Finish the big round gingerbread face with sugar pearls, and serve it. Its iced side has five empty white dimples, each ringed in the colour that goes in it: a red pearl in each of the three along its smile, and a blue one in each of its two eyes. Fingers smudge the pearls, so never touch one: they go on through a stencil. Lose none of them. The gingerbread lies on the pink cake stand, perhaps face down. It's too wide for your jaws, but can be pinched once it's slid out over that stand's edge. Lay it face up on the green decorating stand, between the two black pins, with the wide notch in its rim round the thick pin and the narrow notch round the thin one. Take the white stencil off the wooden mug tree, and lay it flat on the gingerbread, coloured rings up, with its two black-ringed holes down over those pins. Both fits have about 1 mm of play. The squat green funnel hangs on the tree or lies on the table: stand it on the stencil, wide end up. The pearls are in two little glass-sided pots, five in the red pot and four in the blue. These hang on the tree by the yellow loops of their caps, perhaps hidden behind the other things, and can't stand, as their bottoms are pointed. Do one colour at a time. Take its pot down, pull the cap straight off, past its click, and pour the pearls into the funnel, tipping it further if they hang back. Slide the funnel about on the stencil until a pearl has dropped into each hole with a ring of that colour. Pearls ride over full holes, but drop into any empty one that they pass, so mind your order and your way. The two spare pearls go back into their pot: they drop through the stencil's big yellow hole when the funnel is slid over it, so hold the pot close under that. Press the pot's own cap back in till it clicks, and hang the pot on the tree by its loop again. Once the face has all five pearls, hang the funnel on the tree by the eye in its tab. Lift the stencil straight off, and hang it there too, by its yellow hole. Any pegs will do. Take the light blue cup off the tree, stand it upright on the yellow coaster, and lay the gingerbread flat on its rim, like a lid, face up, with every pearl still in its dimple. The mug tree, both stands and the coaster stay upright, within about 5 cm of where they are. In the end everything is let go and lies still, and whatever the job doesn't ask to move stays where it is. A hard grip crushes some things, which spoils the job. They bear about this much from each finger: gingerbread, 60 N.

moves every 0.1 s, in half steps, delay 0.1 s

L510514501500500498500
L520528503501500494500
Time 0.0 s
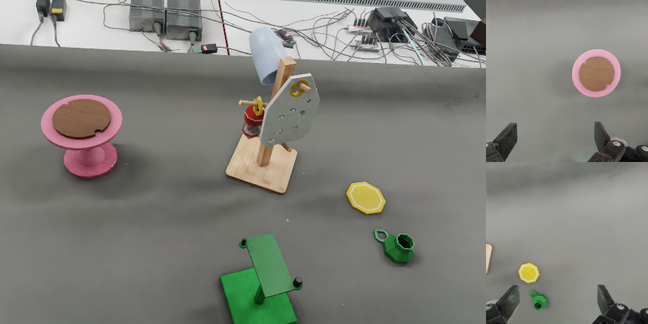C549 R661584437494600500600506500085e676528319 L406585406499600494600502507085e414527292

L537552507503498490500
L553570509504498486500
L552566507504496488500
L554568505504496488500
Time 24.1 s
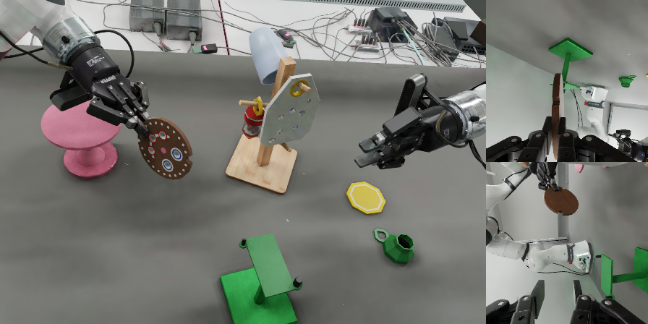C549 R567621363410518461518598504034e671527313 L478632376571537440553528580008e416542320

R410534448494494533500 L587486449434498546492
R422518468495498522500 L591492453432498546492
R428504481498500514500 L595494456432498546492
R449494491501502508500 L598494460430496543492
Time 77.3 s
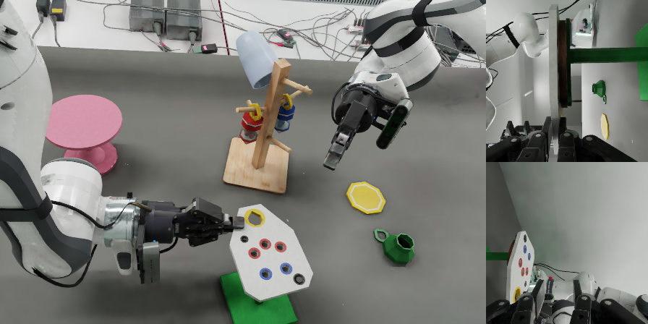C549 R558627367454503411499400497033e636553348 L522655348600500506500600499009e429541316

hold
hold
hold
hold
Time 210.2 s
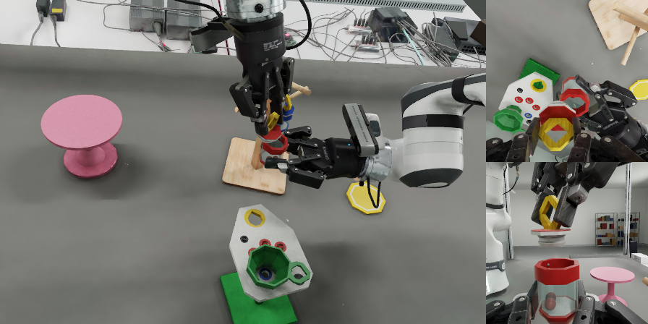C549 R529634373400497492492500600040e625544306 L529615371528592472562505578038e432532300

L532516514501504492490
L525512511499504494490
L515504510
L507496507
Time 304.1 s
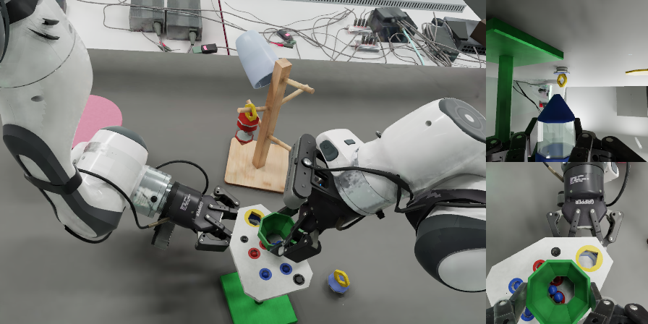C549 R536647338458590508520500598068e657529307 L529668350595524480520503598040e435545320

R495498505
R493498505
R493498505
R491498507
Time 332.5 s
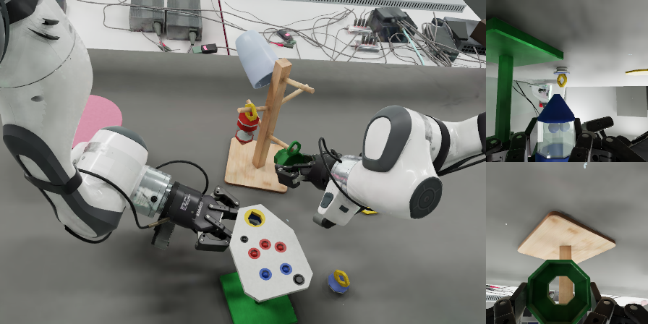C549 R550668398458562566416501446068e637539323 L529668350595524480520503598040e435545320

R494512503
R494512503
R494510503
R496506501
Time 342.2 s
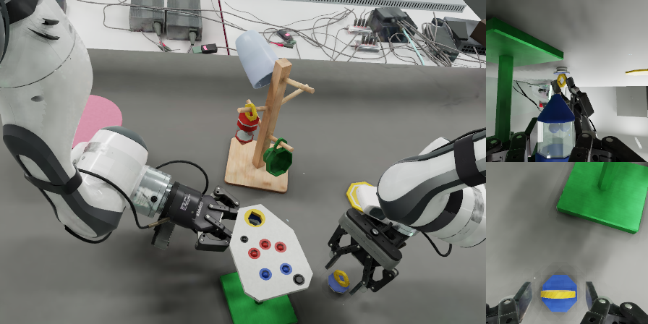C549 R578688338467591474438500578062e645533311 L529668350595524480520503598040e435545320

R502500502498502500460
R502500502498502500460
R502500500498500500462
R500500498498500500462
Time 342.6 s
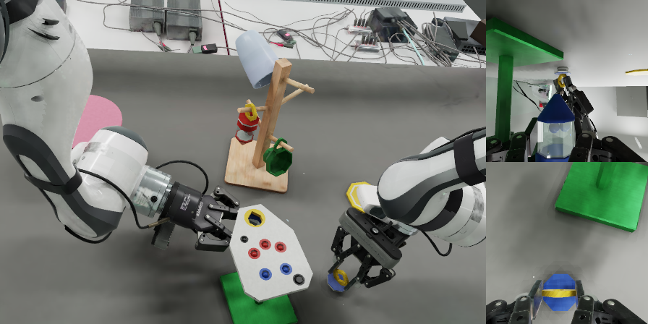C549 R578688339467591474438500579038e645533311 L529668350595524480520503598040e435545320

R500500498498500500462
hold
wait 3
R500490498
R500478498
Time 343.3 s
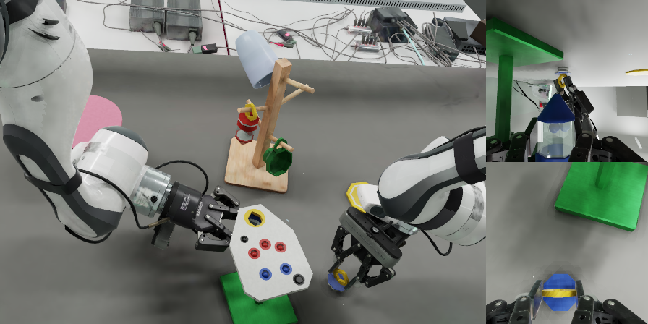C549 R578688339466590474439500579038e646533312 L529668350595524480520503598040e435545320

R500462498
R500446498
R500434498
R502428498
R509440495
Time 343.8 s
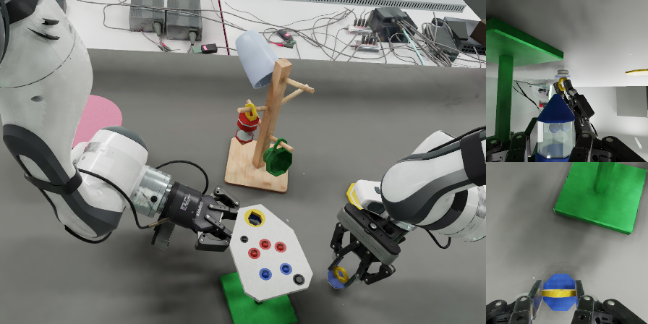C549 R577684339468591474438501579038e648532312 L529668350595524480520503598040e435545320

R513456492
R517470490
R517478492
R517482494
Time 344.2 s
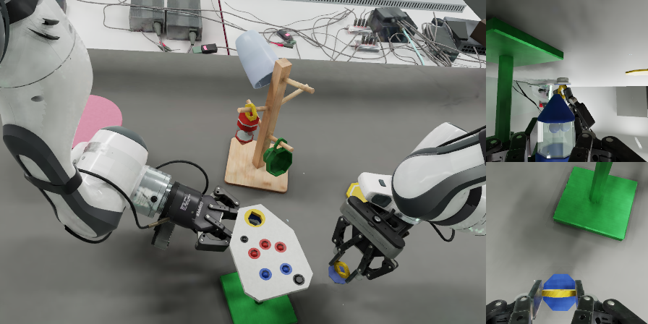C549 R576680339467591474439500579038e653530311 L529668350595524480520503598040e435545320

R515482494
R511480493
R507482495
R503486494
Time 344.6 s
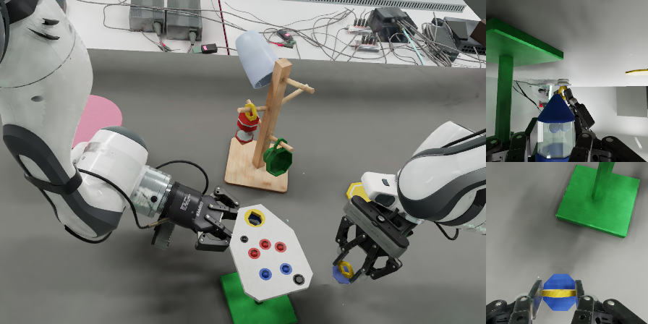C549 R578679339467591473438501579038e656529311 L529668350595524480520503598040e435545320

R501494496
hold
R498506500
R498508502
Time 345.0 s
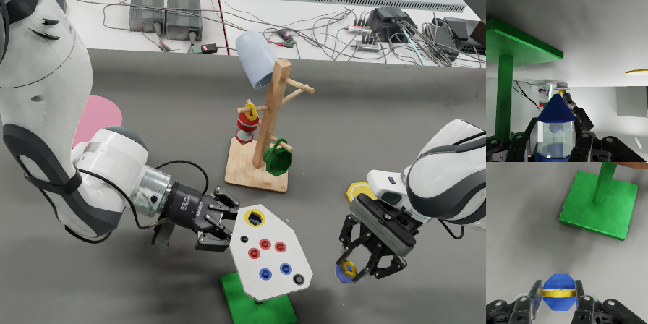C549 R578677338466590473439500579038e659529311 L529668350595524480520503598040e435545320

R498506502
R498506502
R497506504
R497506504
R497506506
R497506506
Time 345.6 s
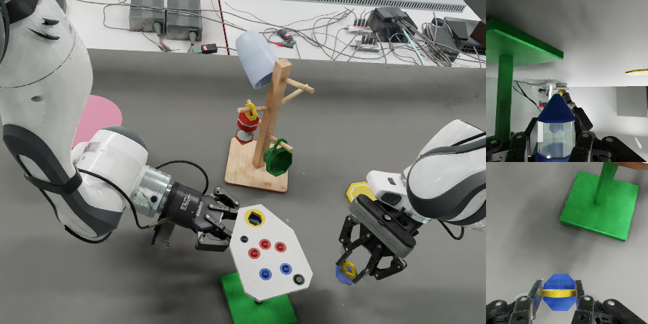C549 R578677338466590473438501579038e659529311 L529668350595524480520503598040e435545320

R497506506
R497506506
R495506505
R495504505
R496502503
hold
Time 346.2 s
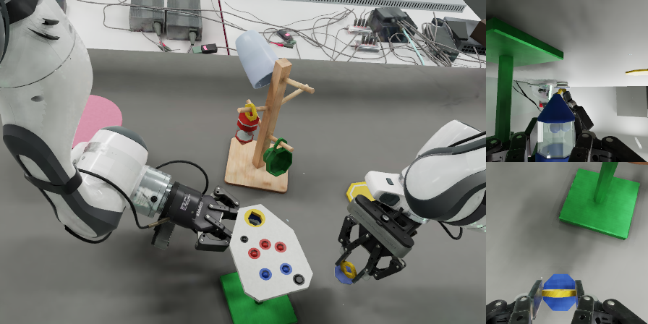C549 R578678338467590473438501579038e658529311 L529668350595524480520503598040e435545320

hold
hold
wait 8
R494482503500498500490 L500512502
R489466509500496500490 L499524506
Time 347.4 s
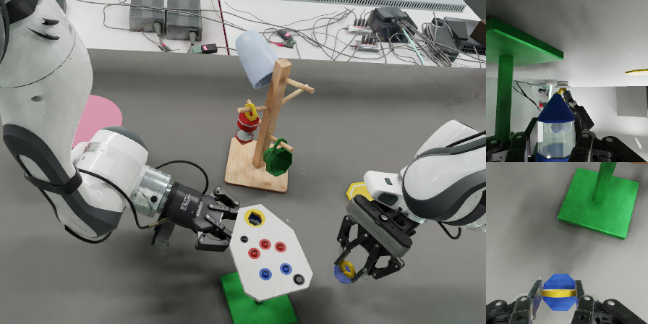C549 R578678339467591473438501579038e657529311 L529668350595524480520503598040e435545320

R480440516500492500490 L493530523
R473416519500490502490 L489534541500498500490
R476412515495492505490 L488534547
R478404515495490505490 L484524558498492498490
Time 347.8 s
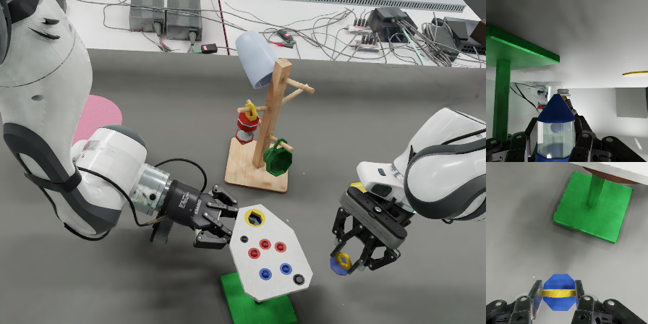C549 R574673341470592475435500576038e660528312 L528669353595525481519503598040e434546320

R482402518494490503490 L481510568498486498490
R481398522496488503490 L478498576496482497490
R488420517496492501490 L484496560496484497490
R481406526496490501490 L479470568496486497490
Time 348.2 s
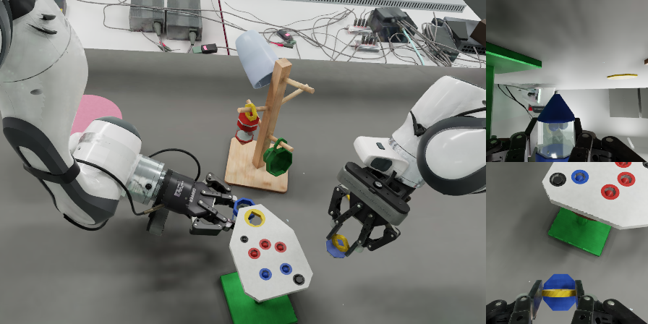C549 R569660344469591473432499573038e667527312 L525670362596526486515502599040e433547322

R472392533496488499490 L476444576496488497490
R456376547496488499490 L489410569499486496490
R442368557498490500490 L501382555498484498490
R435374564 L523380525498478498490
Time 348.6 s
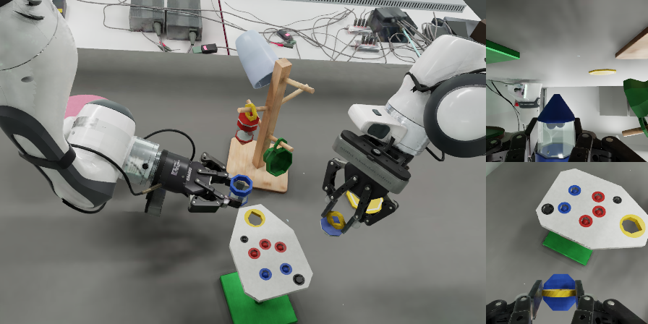C549 R563648347469590470428499570038e669527312 L523665371596525491509502600040e431546322

R428386569499498496490 L540388505498472498490
R430412570501500494490 L538420487498474500490
R434438570501500490490 L527448477498480502490
R439454567501500490490 L514466482498482502490
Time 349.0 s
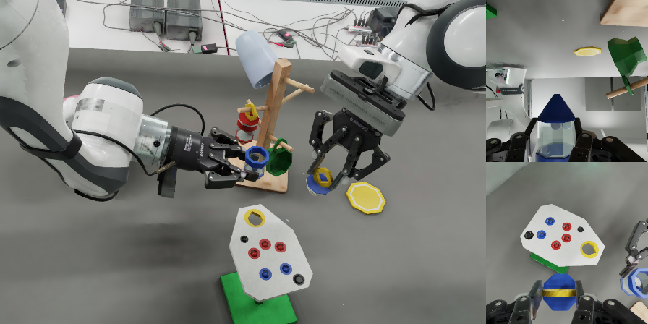C549 R551626356466589469428497569038e667528313 L529647376597524501498501600040e430537311

R457476551501500490490 L505480493498486502490
R453480552501496490490 L499490496498490500490
R447480554499494492490 L496494497498492500490
R438474558499494494490 L496496497496494499490
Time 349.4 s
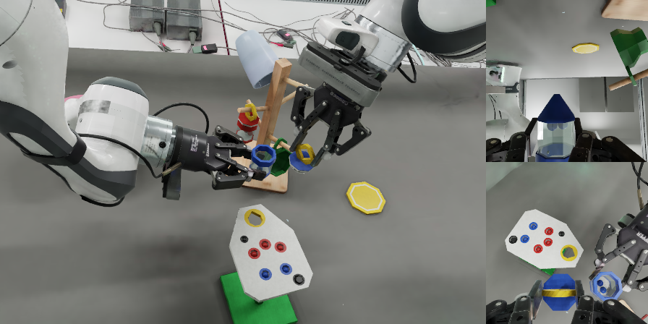C549 R543621361468590470427497569038e659529314 L531644375597525505494501600040e431535306

R451482548497496496490 L496496497496494499490
R450488544496494497490 L498496498498494498490
R451494538494494497490 L498496498
R451494536494492499490 L499496496
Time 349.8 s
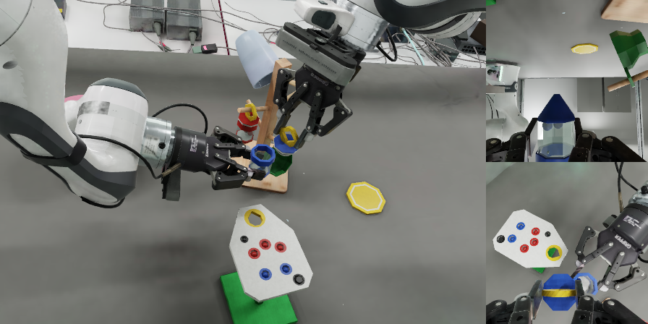C549 R535618368471591471426498567038e648532316 L530644375597524507492503600040e430535306

R460506531494492501490 L501496496
R470516526494492501490 L500496498
R481522520494492501490
R488516513494494503490
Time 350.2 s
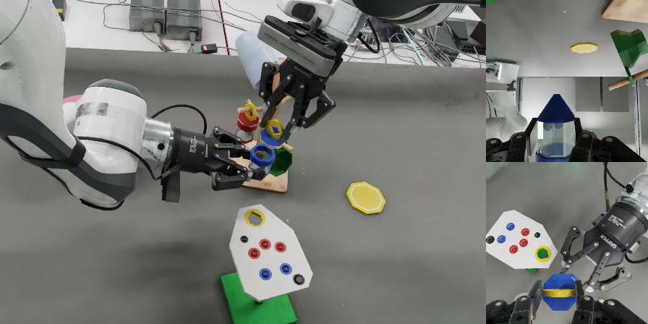C549 R530619372472592471425499567038e641536318 L530644374597524508491503600040e430534305

R493514507494494503490
R495512505494494503490
R495512505495494505490
R495516505495494505490
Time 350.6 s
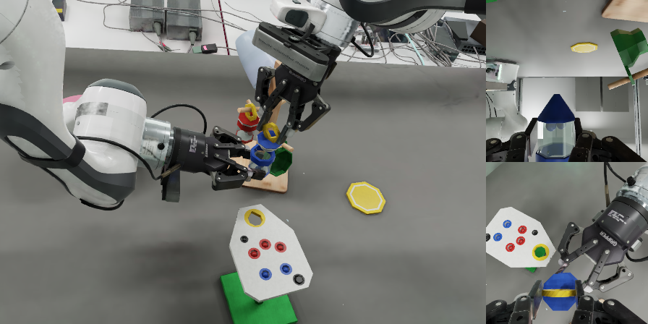C549 R529621372473592470425500566038e639537319 L530644374597524508491503600040e430534305

R495516505495494505490
R495512505495496505490
R495508505495496505490
R495504505495496505490
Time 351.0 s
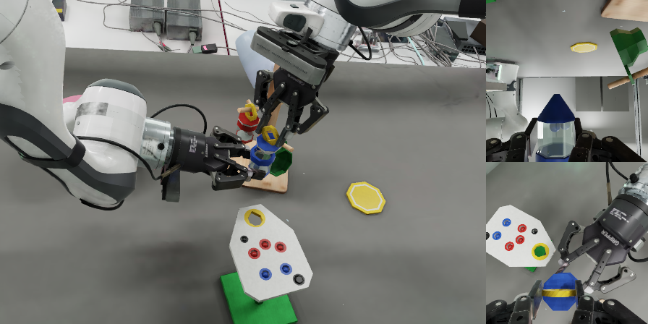C549 R529623372474592470425500566038e638537319 L530644374597524508491502600040e430534305

R495504505495496505490
R495502505495496505490
R497502506495496505490e502502516
R497502504
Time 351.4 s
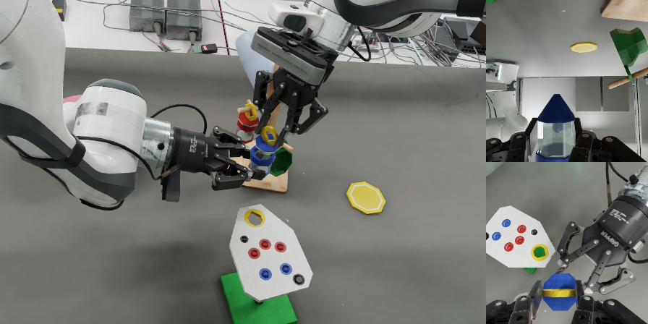C549 R529624373473591469424500565038e638537320 L530644374597524508491502600040e430534305

hold
R498498502
R496496499
R496498497
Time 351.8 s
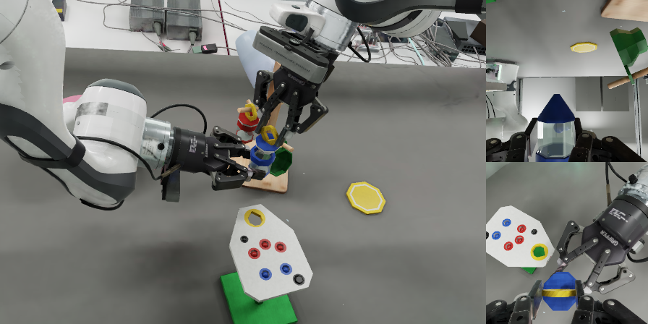C549 R529624373472590467424500564038e639538321 L530644374597524508491502600040e430534305

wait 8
R502502500
hold
R500504500
hold
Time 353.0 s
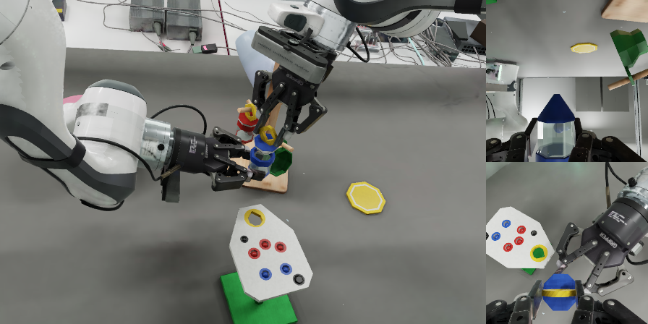C549 R529624373472590467423499564038e638538321 L530644374597524508491502600040e430534305

hold
R500504500
hold
R500504500
R498504500
R498504500
R498504500
R498504500
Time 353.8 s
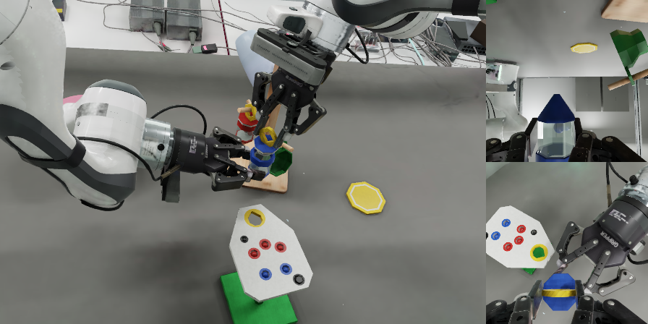C549 R529625373472590467423500564038e638538321 L530644374597524508491502600040e430534305

R498504500
hold
R498504498
R500504498
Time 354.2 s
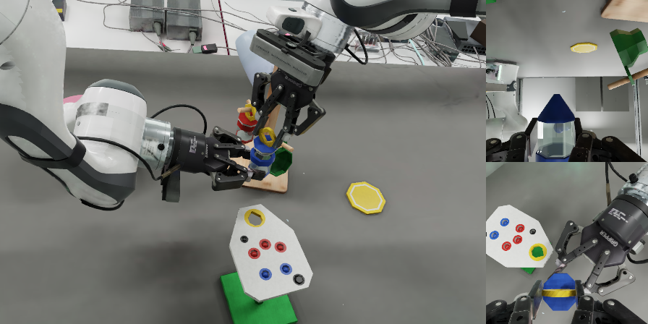C549 R528626373472590468423500564038e638538321 L530644374597524508491502600040e430534305

R500504498
R500504498
R501504496
R501504496
R501504496
R501504496
R501506496
R503506496
R502504498
R502504498
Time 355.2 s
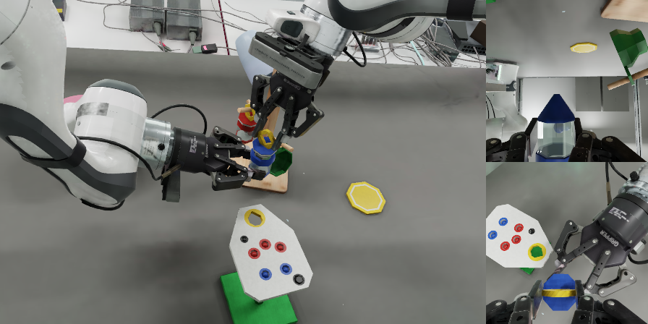C549 R528627373472590468424500565038e637538321 L530644374597524508491502600040e430534305

hold
hold
hold
hold
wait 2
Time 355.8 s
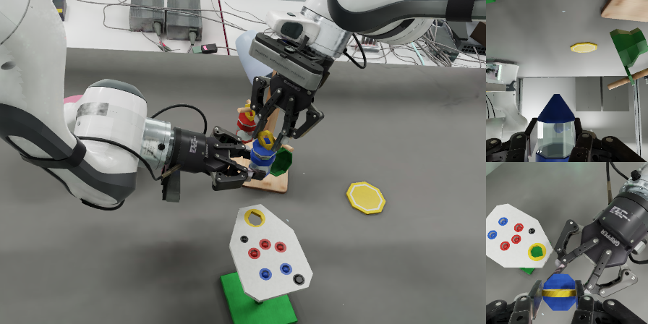C549 R528627373472590467424500564038e637538321 L530644374597524508491502600040e430534305

hold
R500504500500498500490
R500508500
R500512500
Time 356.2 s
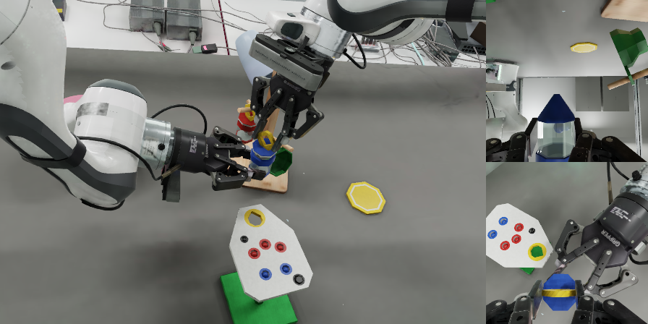C549 R528627373472590467423500564038e637538321 L530644374597524508491502600040e430534305

R500516500
R500518502
R500518502
R500520502
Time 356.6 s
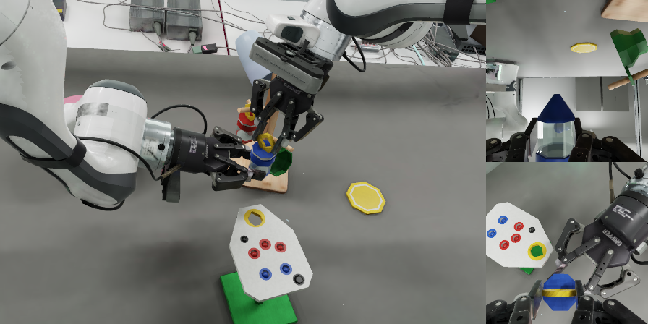C549 R528629373472590467423499564038e637538321 L530644374597524508491502600040e430534305

R500522502
R500526502 L500496500
R500528502 L500494500
R500524502 L500496500
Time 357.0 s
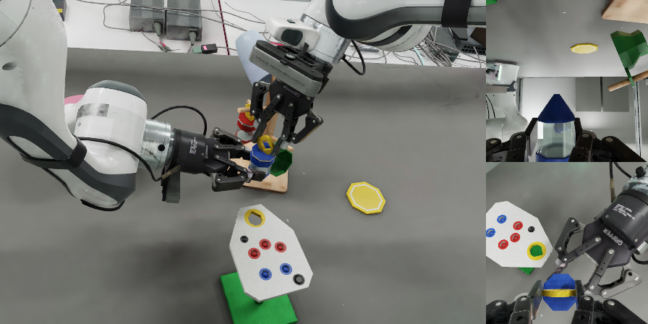C549 R529630373472590467423499564038e637538321 L530645374597524508491502600040e430534305

R500518502 L500494500
R500518502 L500494500
R500518502 L500494500
R500518502 L500494500
R500516502 L502494500
R500516502 L502492500
R500516502 L502492500
R500516502 L502492500
R500516502 L502492500
R500516502 L502492500
R500516502 L502492500
R500516502 L502492500
R500516502 L502492500
R500516502 L502492500
R500516502 L502492500
R500516502 L502492500
R500516502 L502492500
R500516502 L502492500500500500523
R500516502 L502492500500500500523
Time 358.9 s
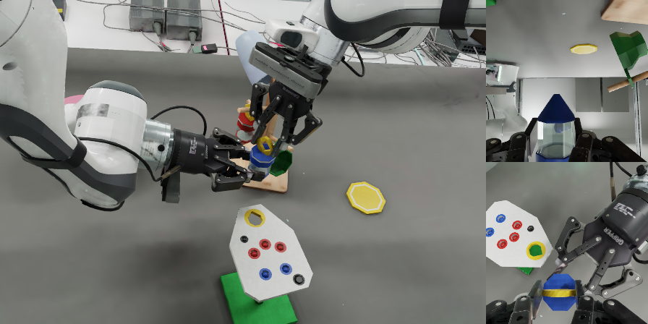C549 R528631373472590467423499564038e637539321 L530645374597524508491502600040e430534305

R500516502 L502492500500500500523
R500514502 L496502499498498502517
L489528491495498507505
R496486501 L487542488493498507500
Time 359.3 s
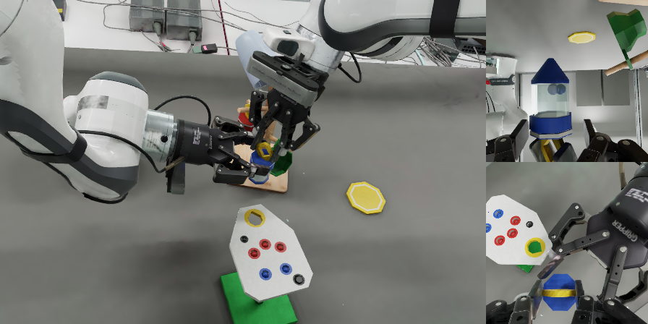C549 R529635373473591467423500564038e636539322 L532639376598521508492500600064e430534304

R498478502 L487542488495498507500
R498478502 L493532493495500505500
R500482500 L498522498
R504488497 L502512502
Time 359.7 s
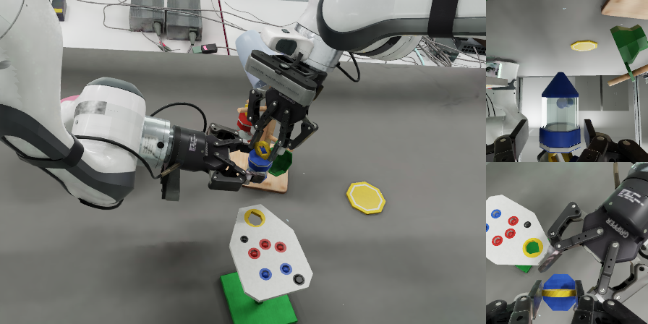C549 R528634373472591468423499564038e635540322 L530642374597524508491502600064e430533304

R506492497 L503508504
R507496495 L503506504
R506498497 L505504505
R506500499 L505502505
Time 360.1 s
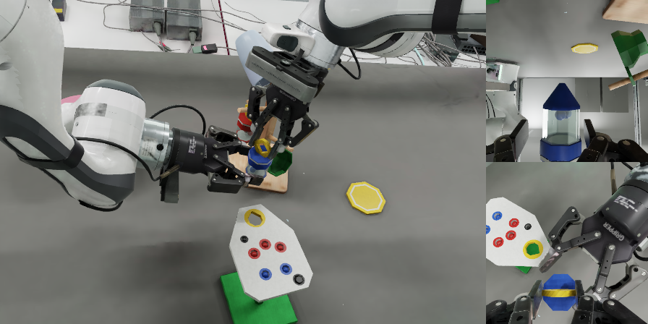C549 R528633373472590468423499563038e636539322 L530644374597524508491503600064e430534304

R506502501 L505500505
R504502501 L504498503
L486496500
L470492496
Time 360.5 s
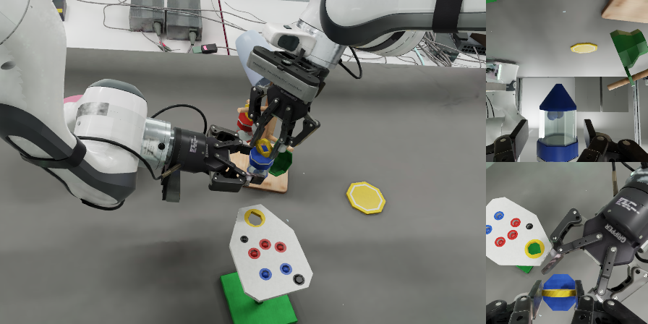C549 R528633373472590467423499563038e636539322 L530644375597524508491503600064e430534305

L452488494
L435482491
L417474487
L404464479
